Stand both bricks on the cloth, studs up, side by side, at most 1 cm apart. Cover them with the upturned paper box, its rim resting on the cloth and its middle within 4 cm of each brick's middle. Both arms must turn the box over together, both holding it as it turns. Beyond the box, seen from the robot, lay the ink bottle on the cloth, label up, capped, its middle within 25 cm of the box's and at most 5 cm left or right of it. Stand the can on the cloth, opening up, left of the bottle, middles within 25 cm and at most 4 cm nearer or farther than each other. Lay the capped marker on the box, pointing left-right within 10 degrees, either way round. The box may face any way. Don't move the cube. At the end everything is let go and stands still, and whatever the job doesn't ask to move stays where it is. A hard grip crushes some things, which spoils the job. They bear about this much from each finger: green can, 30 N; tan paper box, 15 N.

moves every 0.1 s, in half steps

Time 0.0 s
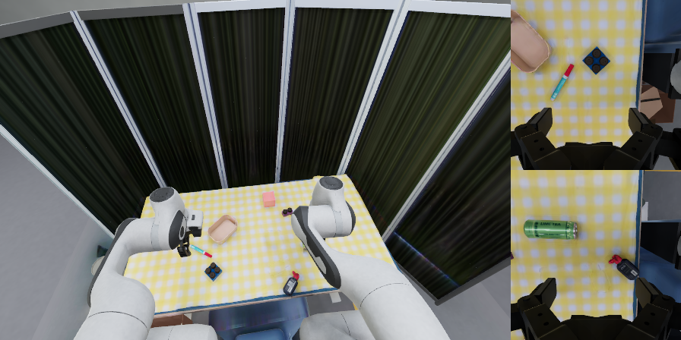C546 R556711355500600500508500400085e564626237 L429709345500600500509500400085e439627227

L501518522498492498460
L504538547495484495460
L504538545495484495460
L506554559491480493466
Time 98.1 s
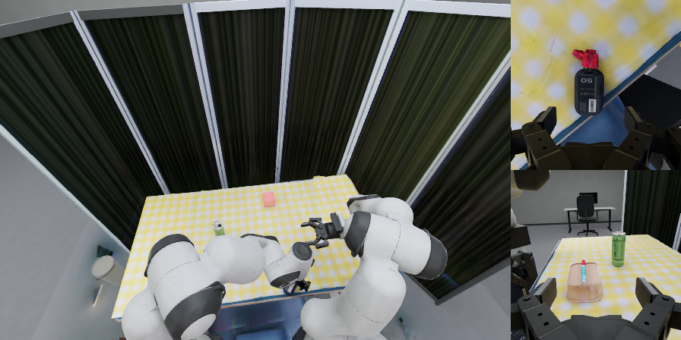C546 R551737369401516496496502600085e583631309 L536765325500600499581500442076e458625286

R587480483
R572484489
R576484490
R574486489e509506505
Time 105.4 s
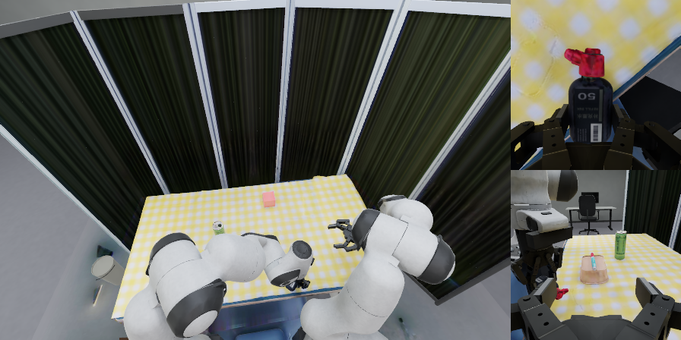C546 R580731363401516496496501600085e588634310 L536765326500600498582499442046e459626287

L496492498
hold
hold
L504504501
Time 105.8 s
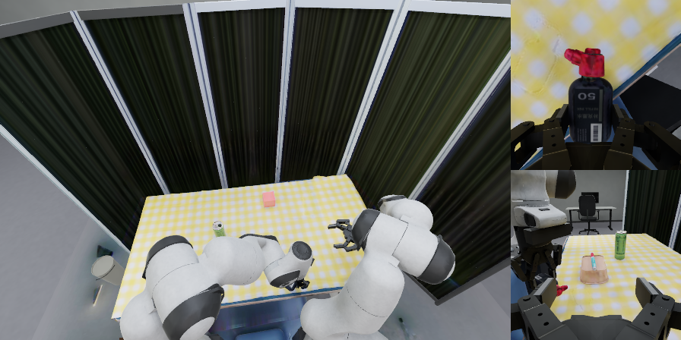C546 R580731363401516496496501600085e588634310 L535764325500600500582500442046e458625285

L504504501
L504504501
L504504501
L504504501
L504504501
L504504501
L504504501
L492488515
L480472530
L461470553
L444470571
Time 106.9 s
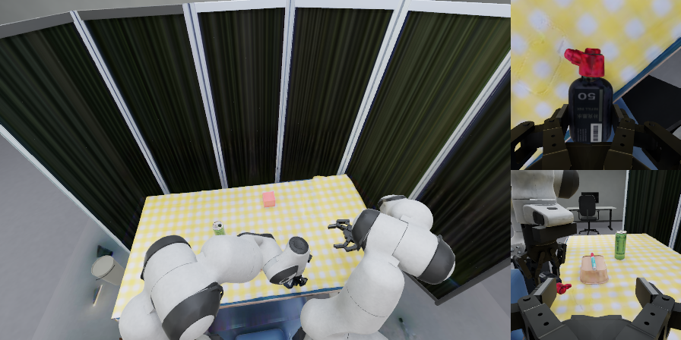C546 R580731363401516496496501600085e588634310 L533763329500600497581498442046e457624285

L435472580
L431478580
L429482578
L432486574506502501490
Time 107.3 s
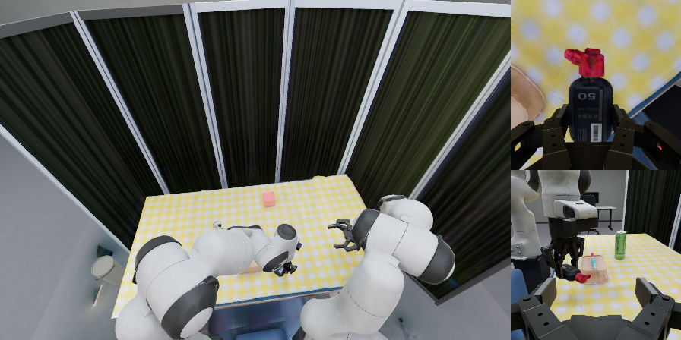C546 R580731363401516496496501600085e588634310 L523762341500600498581498442046e454624286

L432486574
L432486574
L434486574
L435484578
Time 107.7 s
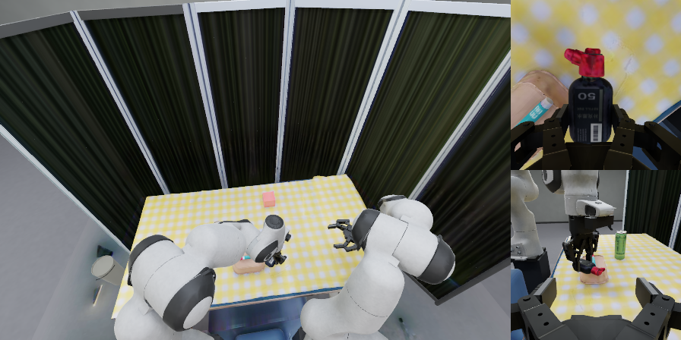C546 R580731363401516496496501600085e588634310 L513762351500600498581499441046e451624288

L437484579
L439486579
L439490579
L439492581
